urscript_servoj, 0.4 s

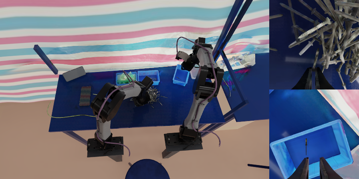R joints -15 118 99 -60 -16 -61, 436 -297 116, 25 22 -94, 74 -67 4, 13. L joints -43 107 61 -36 5 -58, 242 -16 14, 4 -17 -98, 25 -95 18, 4. Camera -172 44 973, 48 -1 -88, -6 -100 -2
servoj([-0.2655, 2.0548, 1.7331, -1.0556, -0.2811, -1.0725]) # right
rq_move(217) # right
servoj([-0.7493, 1.8605, 1.0601, -0.6212, 0.0944, -1.0070]) # left
rq_move(244) # left

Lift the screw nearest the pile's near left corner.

servoj([-0.2591, 2.0448, 1.7219, -1.0803, -0.2902, -1.0445]) # right
rq_move(198) # right
servoj([-0.7462, 1.8162, 1.0156, -0.6490, 0.1275, -0.8567]) # left
rq_move(255) # left
